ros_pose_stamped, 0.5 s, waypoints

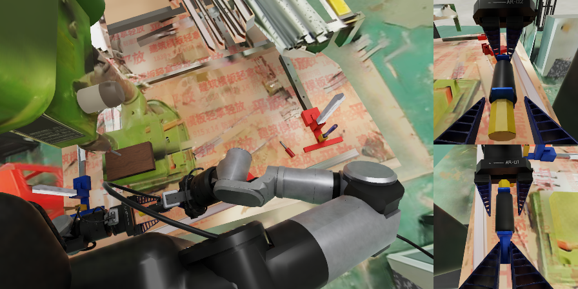R 175 -59 106, 4 74 -68, 100 -4 1, 16. L 177 16 76, -4 -98 -19, -100 4 -1, 62. Camera 74 -247 843, 31 1 -95, -31 -94 -11
right_pose: {position: {x: 0.1750, y: -0.0588, z: 0.1056}, orientation: {x: -0.659, y: -0.635, z: -0.294, w: 0.275}}
right_gripper: {position: 0.0159}
left_pose: {position: {x: 0.1774, y: 0.0160, z: 0.0757}, orientation: {x: 0.530, y: -0.560, z: 0.444, w: 0.457}}
left_gripper: {position: 0.0620}

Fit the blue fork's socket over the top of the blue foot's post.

right_pose: {position: {x: 0.1747, y: -0.0587, z: 0.1055}, orientation: {x: -0.660, y: -0.635, z: -0.293, w: 0.274}}
right_gripper: {position: 0.0000}
left_pose: {position: {x: 0.1770, y: 0.0048, z: 0.0753}, orientation: {x: 0.526, y: -0.560, z: 0.448, w: 0.456}}
left_gripper: {position: 0.0000}
